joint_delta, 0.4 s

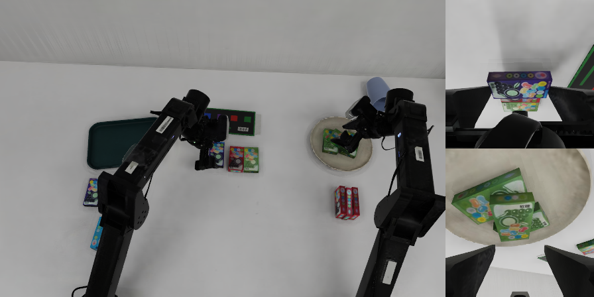R joints -13 138 134 -71 -34 -57, 530 -329 65, 31 50 -81, -77 64 10, 68. L joints -22 139 132 -70 25 67, 456 44 42, 0 -47 -89, 100 -1 0, 81. Camera 18 18 883, 48 1 -88, 4 -100 1

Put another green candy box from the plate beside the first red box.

R493516522489507508499 L501505498514516498495
